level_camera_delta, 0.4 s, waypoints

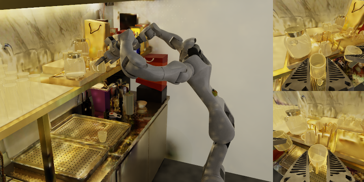R -179 468 1922, -79 61 -4, -4 1 100, 69. L -242 445 1757, -61 59 54, 66 0 75, 62. Base. Camera 1069, 0 34 94, 100 0 0

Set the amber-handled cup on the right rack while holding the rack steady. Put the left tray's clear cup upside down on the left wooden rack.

R500493500500500500496 L501473504501500501495 B500500500
